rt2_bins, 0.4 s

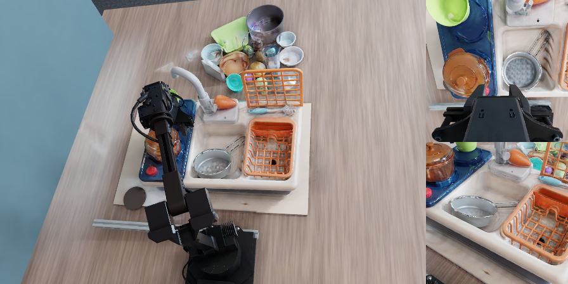R 238 88 238, 6 7 -100, -7 -99 -8, 33. Camera -206 -242 976, 47 27 -84, 12 -96 -25

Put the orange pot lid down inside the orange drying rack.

0 128 154 131 123 132 115 112
